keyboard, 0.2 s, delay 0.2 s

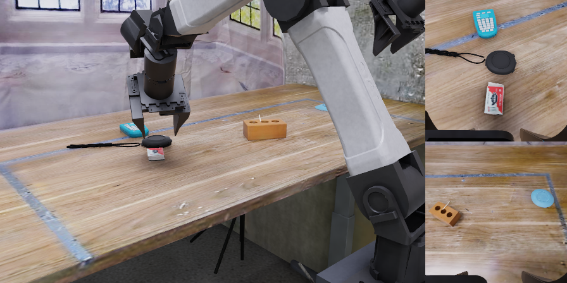R 406 101 1035, -47 68 57, 77 0 63, 74. L -109 247 858, -15 74 65, 97 -3 25, 61. Camera 321, 0 30 95, 100 0 0

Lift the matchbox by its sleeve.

L> a1 r11 w2 i1 j1 x1
